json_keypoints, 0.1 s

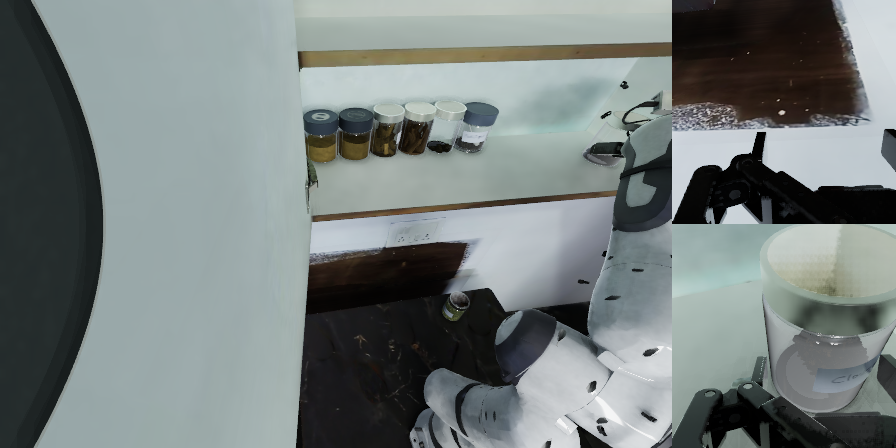R 491 -705 737, 84 -19 -50, -22 -98 0, 84. L 352 364 395, 47 -2 -88, -2 100 -3, 88. Camera -86 32 1091, 69 -3 -72, -4 -100 0
{"right": {"points": [389.6, -682.7, 797.4, 502.3, -654.0, 737.3, 479.5, -756.0, 736.8]}, "left": {"points": [294.6, 366.7, 501.1, 350.6, 418.4, 393.8, 352.5, 310.6, 397.1]}}

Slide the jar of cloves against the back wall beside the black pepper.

{"right": {"points": [392.5, -675.7, 799.2, 501.2, -656.8, 739.0, 488.1, -730.6, 738.8]}}
